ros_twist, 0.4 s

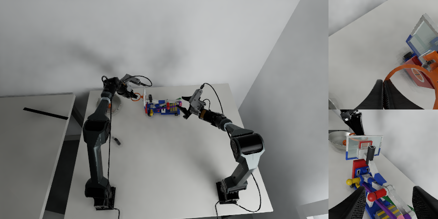R 419 -103 205, 64 72 -28, 77 -58 26, 56. L 534 183 150, 41 -32 -86, -56 -83 4, 5. Camera -187 15 1029, 57 -2 -82, -4 -100 -1

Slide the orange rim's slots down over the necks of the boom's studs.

right_twist: {linear: {x: 0.000, y: 0.000, z: 0.000}, angular: {x: 0.00, y: 0.00, z: 0.00}}
right_gripper: {position: 0.056}
left_twist: {linear: {x: 0.001, y: 0.000, z: 0.002}, angular: {x: 0.00, y: 0.01, z: 0.00}}
left_gripper: {position: 0.000}
